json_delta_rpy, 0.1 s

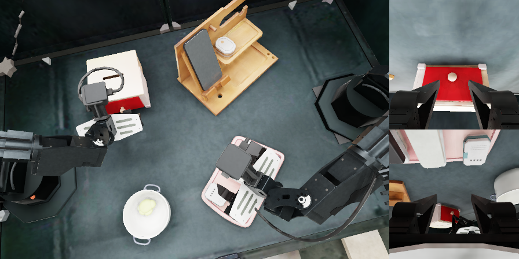R -121 -41 119, 44 44 -78, -69 72 2, 52. L 107 198 64, 67 -4 -74, 3 100 -3, 44. Camera -181 22 665, 32 -3 -95, -22 -97 -5

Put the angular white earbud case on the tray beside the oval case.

{"right": {"position": {"x": -4.2, "y": 4.3, "z": -7.5}, "rotation": {"roll": -0.2, "pitch": -0.2, "yaw": 0.2}, "grip": 0.95}, "left": {"grip": 0.82}}
